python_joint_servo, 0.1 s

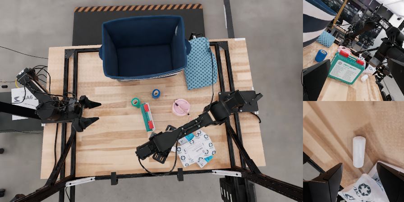R joints 26 135 119 -80 -13 54, -219 -83 86, -17 -18 -97, 86 -51 -6, 50. L joints -47 1 1 3 -50 -31, -41 240 215, 6 -100 3, -84 -3 54, 80. Camera -167 -6 1041, 19 -1 -98, -6 -100 0
right.servo_j([0.449, 2.354, 2.081, -1.394, -0.226, 0.950])
right.gripper.move(0.050)
left.servo_j([-0.812, 0.016, 0.021, 0.048, -0.870, -0.537])
left.gripper.move(0.080)

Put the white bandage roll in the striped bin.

right.servo_j([0.466, 2.435, 2.110, -1.409, -0.229, 0.968])
